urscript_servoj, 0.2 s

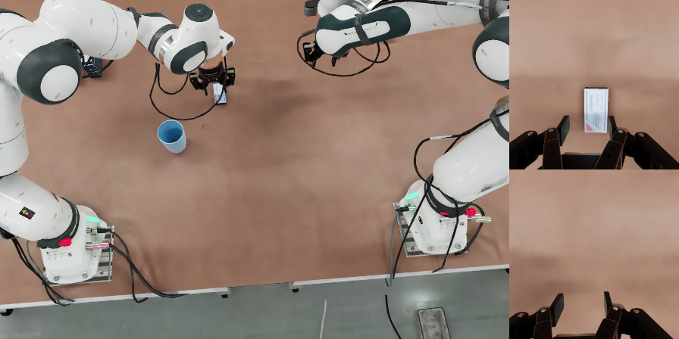R joints 16 8 16 -132 -2 138 32, 427 -249 140, -2 -1 -100, 4 -100 1, 58. L joints -35 31 -11 -114 7 144 -53, 419 90 43, -3 -2 -100, 5 -100 2, 58. Camera -277 4 1184, 34 -2 -94, -8 -100 -1
servoj([0.2845, 0.1351, 0.2756, -2.3116, -0.0382, 2.4172, 0.5636]) # right
rq_move(88) # right
servoj([-0.6162, 0.5497, -0.1994, -1.9943, 0.1293, 2.5097, -0.9298]) # left
rq_move(88) # left

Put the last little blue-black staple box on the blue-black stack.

servoj([0.2727, 0.1001, 0.2702, -2.3457, -0.0316, 2.4355, 0.5332]) # right
rq_move(89) # right
servoj([-0.6491, 0.5877, -0.1710, -1.9541, 0.1685, 2.5150, -0.9666]) # left
rq_move(90) # left
